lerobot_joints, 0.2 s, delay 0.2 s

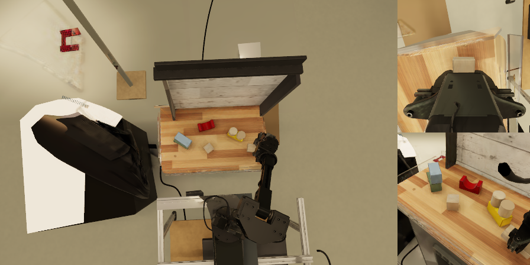R joints -28 10 34 2 47 71, 241 -125 46, -1 1 -100, -98 19 1, 29. Camera 172 86 910, 16 -1 -99, -5 -100 0
{"j1.pos": -28.2, "j2.pos": 10.2, "j3.pos": 34.2, "j4.pos": 2.2, "j5.pos": 46.7, "j6.pos": 70.7, "grip.pos": 55}

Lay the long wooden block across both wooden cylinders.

{"j1.pos": -22.1, "j2.pos": 3.9, "j3.pos": 27.7, "j4.pos": 2.3, "j5.pos": 59.0, "j6.pos": 86.6, "grip.pos": 35}
